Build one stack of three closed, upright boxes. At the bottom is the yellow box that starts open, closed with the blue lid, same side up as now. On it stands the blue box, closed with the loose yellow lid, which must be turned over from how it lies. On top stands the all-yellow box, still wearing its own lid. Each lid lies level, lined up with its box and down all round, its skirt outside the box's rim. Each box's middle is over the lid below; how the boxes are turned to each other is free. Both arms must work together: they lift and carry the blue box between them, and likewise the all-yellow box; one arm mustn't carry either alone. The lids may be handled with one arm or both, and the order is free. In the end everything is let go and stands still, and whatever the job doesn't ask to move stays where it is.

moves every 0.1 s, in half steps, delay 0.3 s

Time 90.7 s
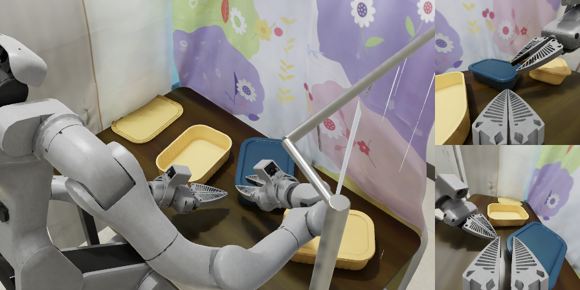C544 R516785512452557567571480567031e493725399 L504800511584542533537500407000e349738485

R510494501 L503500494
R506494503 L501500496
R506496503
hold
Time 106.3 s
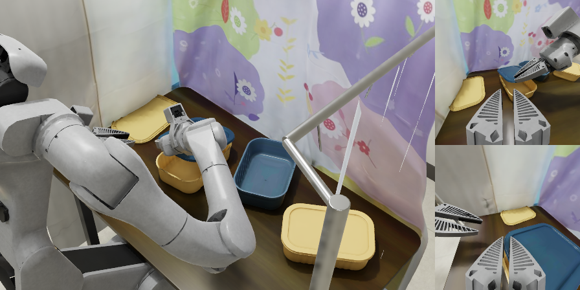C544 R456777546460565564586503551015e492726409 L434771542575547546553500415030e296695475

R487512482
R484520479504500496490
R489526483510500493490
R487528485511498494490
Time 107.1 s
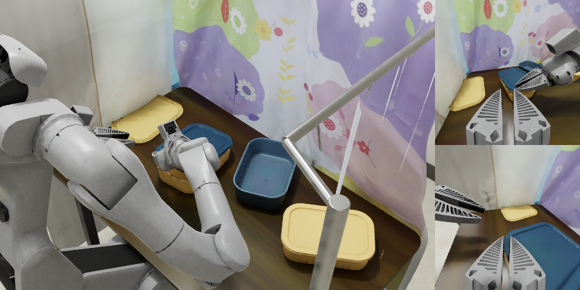C544 R453785542463563568586496551015e489728401 L434771542575547546553500415030e296695475

R496520493507500496490
R497518494506500497490
R497516494506500497490
R499512496
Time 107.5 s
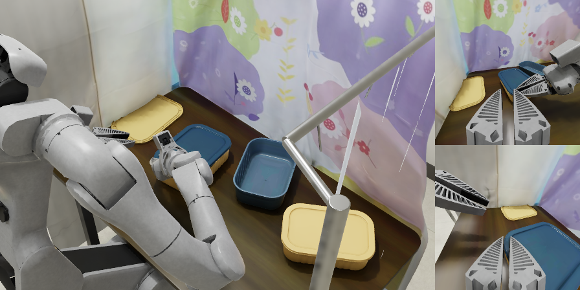C544 R452790541466561572586489550015e486729396 L434771542575547546553500415030e296695475

R499510496
R499506496501498499514
R499506496501498499512
R499500499500500500511
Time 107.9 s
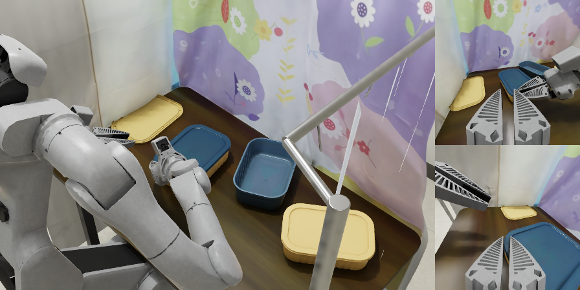C544 R452792540467559574586486550015e485729393 L434771542575547546553500415030e296695475

R500496500497500500500
hold
R501496501
R503496503
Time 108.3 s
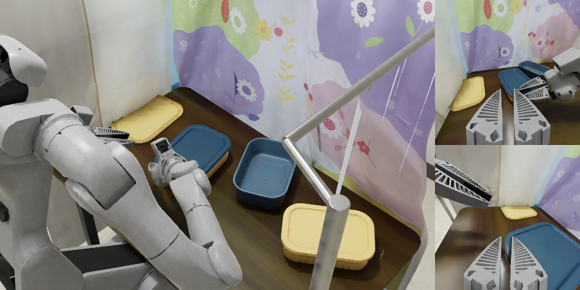C544 R451793540467559574585486550024e485729393 L434771542575547546553500415030e296695475

R503496503
R501496501
hold
hold
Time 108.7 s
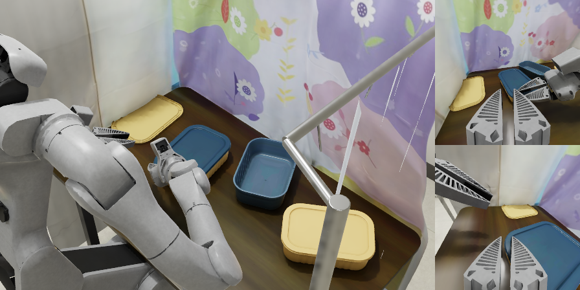C544 R451793539467560573585486550024e485729393 L434771542575547546553500415030e296695475

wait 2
R500482500 L511502503
R500464500 L521504504500498500500
R514474497501504501506 L541508510499494501500
R527492493500506503506 L557510517499492501500
R554504483499514504500 L581508526500492500500
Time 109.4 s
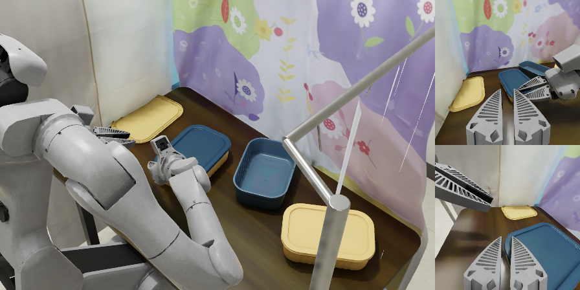C544 R451790540467559573585486550024e485728393 L435771542575547546553499415030e297697476

R572502478500518506500 L595512532499490499500
R592506467501524507500 L603514538499488499500
R606506464503528508500 L608512539500488500500
R614512458500530508500e484488445 L608510539499488501500
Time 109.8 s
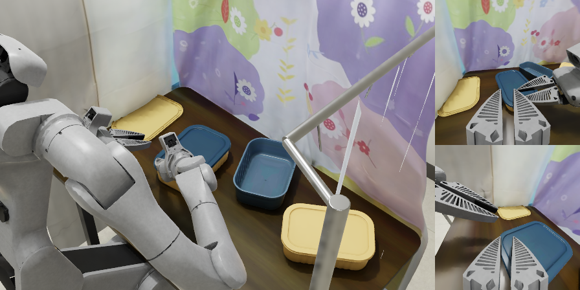C544 R460787539470559575589488544029e487727390 L447774544572549549557497418030e306710479

R614514458500530508500e483490452 L608512539497488500500
R606516456499530510500 L609512538499488499500
R611514456499530510500 L609512535499488499500
R616510460500532508500 L608512533497488500500
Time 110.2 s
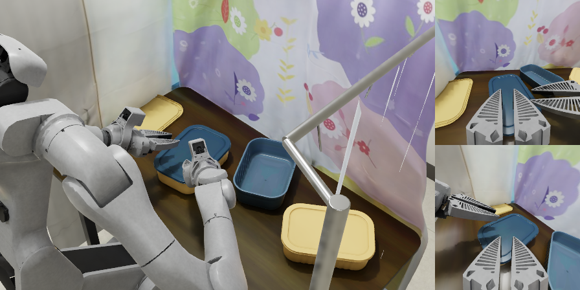C544 R483785533483555581596492526029e486724381 L468778549568551553564495423030e327729483

R616512460500532508500 L609512532497490500500
R614512458501530510500 L610512530497490500500
R619510460500530508500e483504489 L609512529497488500500e630506511
R619510460500530508500e482510496 L610508528497488500500e627496513
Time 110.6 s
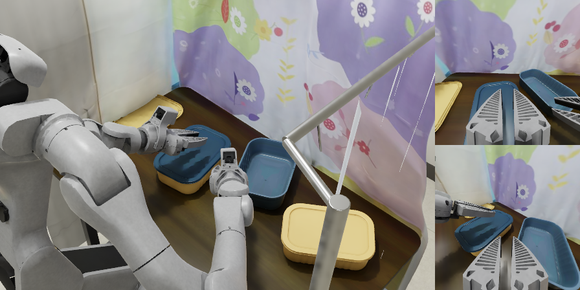C544 R506785526497554584600499504029e485721375 L488782555563552557570493429030e352738486

R607516460500530511500 L609508523497490500500
R593518463500528508500 L593504522499492499500
R586514467500524506500 L579502519499492499500
R559512477500516506500 L555500515
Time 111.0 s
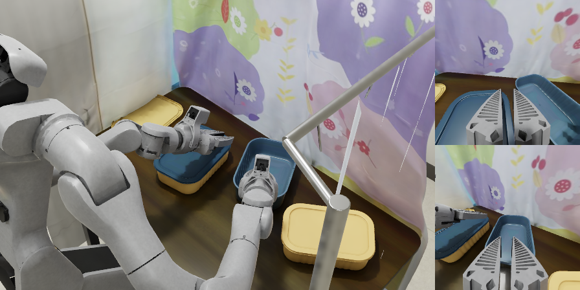C544 R531784520512553584598505483029e484722373 L508786561558554561576492435030e375739489

R542508483499512504500 L538496513e537484539
R523504491499506501500 L516498510e514492534
R510502496 L503498511
R504504499 L500500506
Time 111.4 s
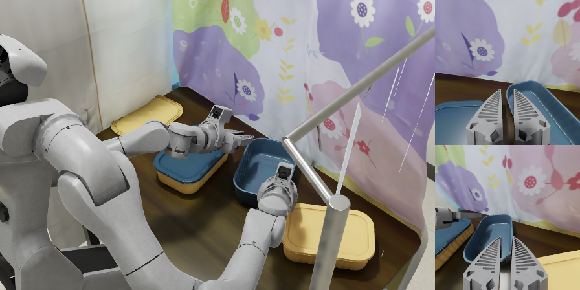C544 R545786514521553582595510470029e483722374 L522788563556555562578490438030e390736493

R503504497
R503504497
R503506497
R503504497
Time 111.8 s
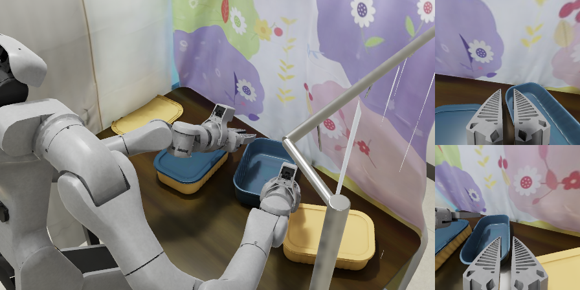C544 R547786514522553582594510468029e483723374 L523787564556554563578490439030e391735496

hold
hold
hold
R500510506 L503508503
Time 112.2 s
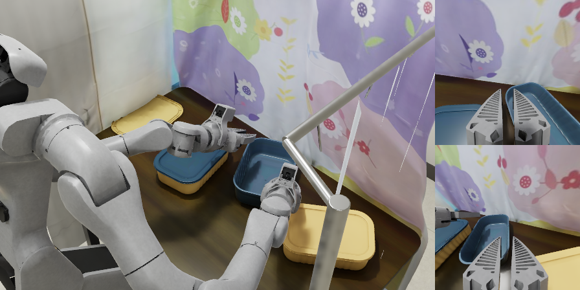C544 R548786514522554581594510468029e483723375 L523787564556554563578491439030e391735497

R503516511 L506516508
R507524518 L509526514500498500500
R509526525 L513534518
R506526523 L510534515e512490534
R506522517 L506530511e507490532
R503518511 L499522516
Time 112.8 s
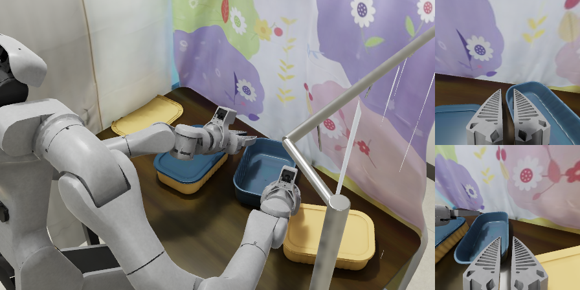C544 R548792515522555581594509468029e483724377 L524792566555555563579491439030e393735498

R501510507 L500516508
R500502506 L504506501
R500498506 L504502499
R499496504503498500471 L503498497499500499470
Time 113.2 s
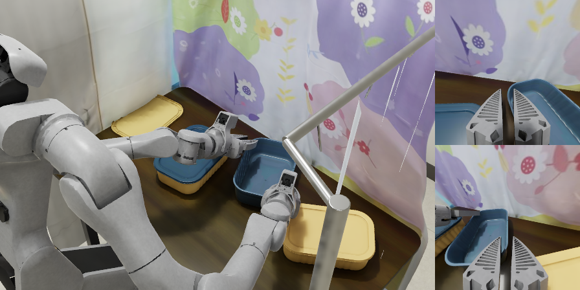C544 R549797517522555581594509468029e482727381 L525797568555555564579491440030e395733503

R500494503503498500471 L503498497499500499470
R500496503500500500488 L501500499500500500488
R500498500500500500493 L500498500500500500493
R499498501500500500493 L500498500500500500493
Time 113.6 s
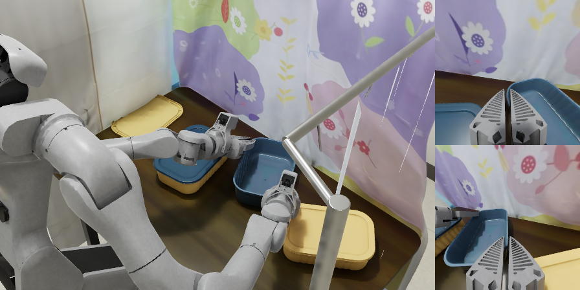C544 R549797518522554581594510468009e482727382 L525798568555555563579491440010e395733503

R500498500500500500493 L500500500500500500493
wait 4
R499488501 L500486500
R497474500 L499474499
R493448499 L496448499
R487432496 L491432497
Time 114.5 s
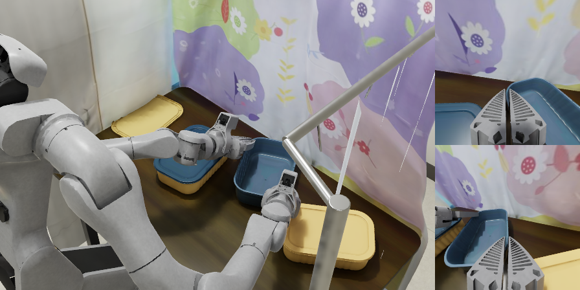C544 R549797518522554581594509468007e482727382 L526798568555555563579491439008e395733503

R462424502500504500493 L475424503500506500493
R441428506499508501493 L458426512499510501493e449512517
R405444513499510501493 L432444523499512501493e425514524
R386456522500512500493 L418454532500516500493
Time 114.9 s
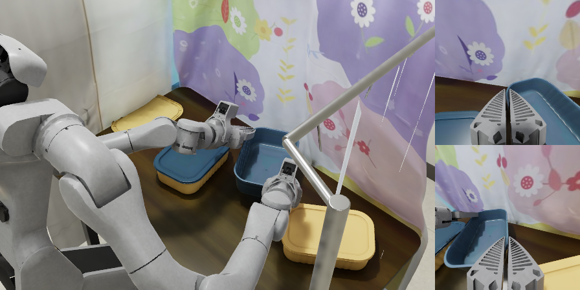C544 R548784518523553581594509467007e483725378 L525785568556554563579490439008e392734503

R369478525500512503493e424546515 L401476535501516501493
R363492528500510503493e412550526 L393490535503514503493
R360502528500510503493 L387504535501512504493
R362504529500512503493 L387506535500512503493
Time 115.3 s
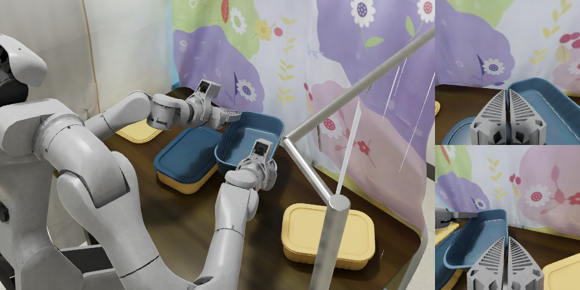C544 R531772522531553579591509459007e477727376 L512773574561554558573489432008e378736507

R367504529500512503493 L391508533501512501493
R370504529500510503493 L396508532501512501493
R400512522500508503493 L418516523501510501493e418476498
R427518517500506503493e421508520 L438522517501506501493e442482493
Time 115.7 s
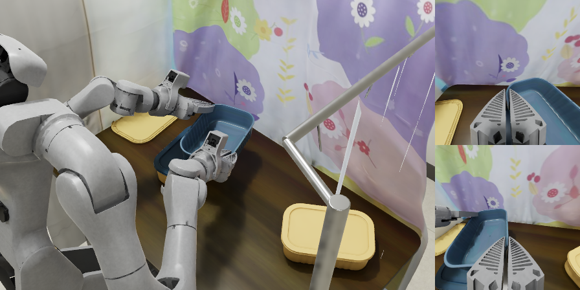C544 R508771527537553576587509452007e462735381 L493772580565554553568490427008e358736510

R463522509e439504510 L468522507
R480522503 L486522500
R491516497 L497514497
R496510499 L501506499
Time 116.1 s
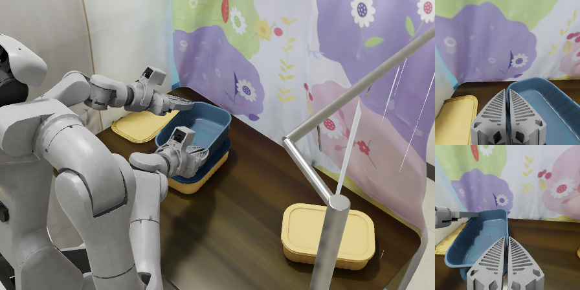C544 R488773532541553574584509447007e446738387 L476774586569554549563490423008e341731511

R496506499
R496506499
R496504499
R497504500
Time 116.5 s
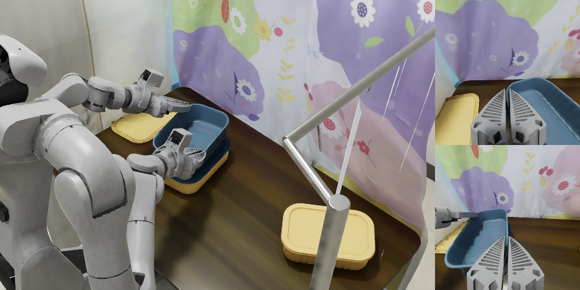C544 R486775532541554574584509446007e443738387 L475776586568554549563491423008e340730510

R497504500
R497504500
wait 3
R497504500 L500502500
R497508500 L500506500
R496514501 L497512500
R496516501 L496516501
R497516500e482498499 L497516500
